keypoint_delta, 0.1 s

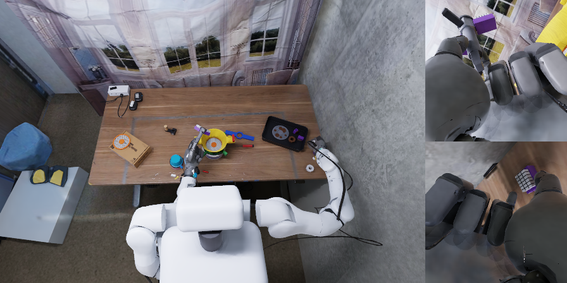R 637 1305 605, 64 77 6, 11 0 -99, 37, tips -53 -144 231, -50 -191 233, -17 -148 130, 6 -146 128, 25 -145 122. L -86 1076 570, 62 -52 58, 0 74 67, 17, tips -75 152 217, -76 177 217, -37 148 124, -17 150 123, 3 155 118. Camera 1335, -1 89 46, 100 1 0

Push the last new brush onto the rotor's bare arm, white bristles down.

R507518501500501494498501503t500500500i500500500m500500500r500500500 L500500500501487489500512511t500500500i500500500m500500500r500500500
